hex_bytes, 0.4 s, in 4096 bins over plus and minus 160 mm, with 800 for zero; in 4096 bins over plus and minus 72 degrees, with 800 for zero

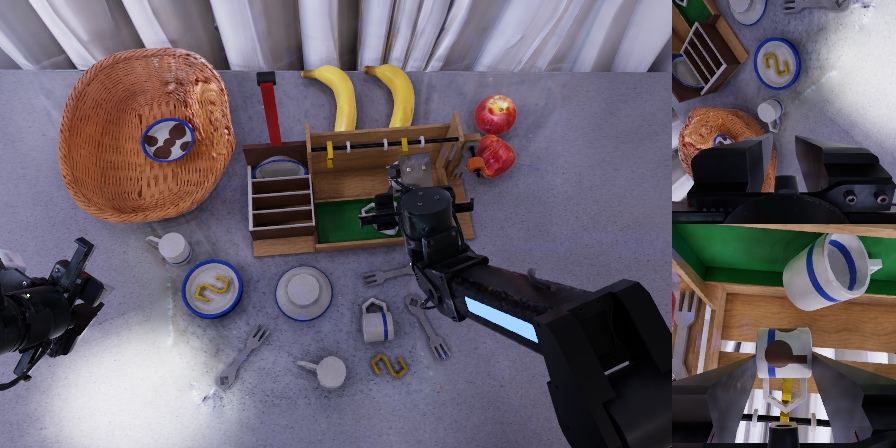R 125 710 373, -5 53 84, -99 7 -11, 44. L -285 604 162, 19 89 42, -49 46 -74, 23. Camera 804, 1 92 40, 100 -1 0

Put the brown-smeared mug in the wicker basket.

80280A7FE800800800FFF800800800800800800BC0
